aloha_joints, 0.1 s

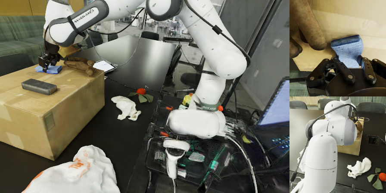R joints 5 48 2 -77 -3 146 -1, 825 105 280, 36 6 -93, -15 99 0, 52. Camera 162 653 629, 18 -83 -53, -95 -29 14
[0.093, 0.832, 0.042, -1.339, -0.044, 2.543, -0.010, 0.59]

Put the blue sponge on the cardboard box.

[0.099, 0.838, 0.035, -1.333, -0.047, 2.556, -0.003, 0.14]
